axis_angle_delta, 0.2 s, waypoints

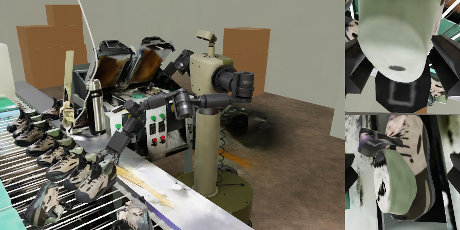R 44 -855 257, 50 -42 -75, -86 -17 -48, 77. L 729 269 112, 64 28 -71, -58 79 -21, 48. Camera 863 1675 897, -32 -88 -34, -94 34 0

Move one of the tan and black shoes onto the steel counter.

right position: 0.0 0.0 0.0; gripper: 7.8
left position: 0.0 -0.1 1.6; rotation: 0.69 0.70 -0.17 1.0; gripper: 0.6
